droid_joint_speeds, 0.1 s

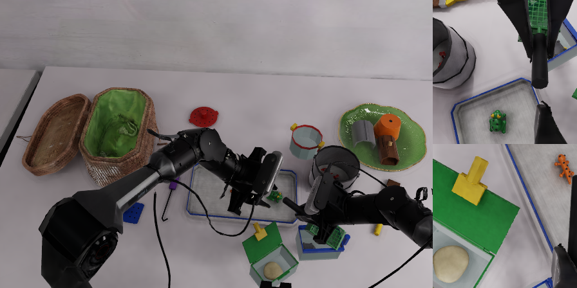R joints 15 75 -38 56 39 -95, 249 -108 136, 30 62 -72, 93 -35 9, 14. L joints -35 92 -75 -37 55 97, 251 -24 197, 3 -63 -77, -88 36 -32, 34. Camera -217 56 957, 62 4 -78, 6 -100 0

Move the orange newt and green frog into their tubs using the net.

[0.07, 0.08, -0.05, 0.06, 0.01, -0.25, 1.00, 0.00, 0.00, 0.00, -0.01, 0.00, 0.00, 0.66]
